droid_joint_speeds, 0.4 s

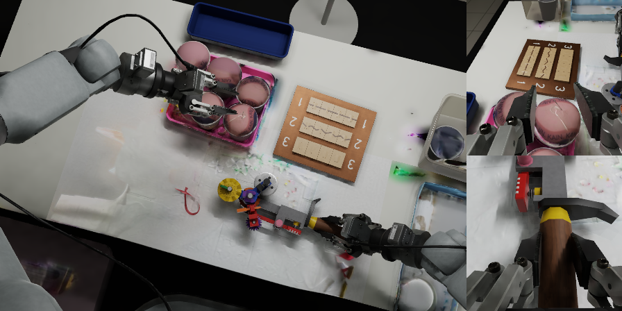R joints -27 44 -66 66 32 22 -27, 322 -112 26, 9 73 -67, 99 -11 1, 28. L joints 4 -42 70 -64 -55 -22 46, 495 136 202, 15 -83 -54, -98 -18 0, 35. Camera 142 42 1317, 22 6 -97, 26 -97 0

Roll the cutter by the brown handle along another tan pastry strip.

[-0.02, 0.04, 0.00, -0.08, 0.00, 0.04, 0.00, 1.00, 0.00, 0.00, 0.00, 0.00, 0.00, 0.00, 0.00, 0.64]
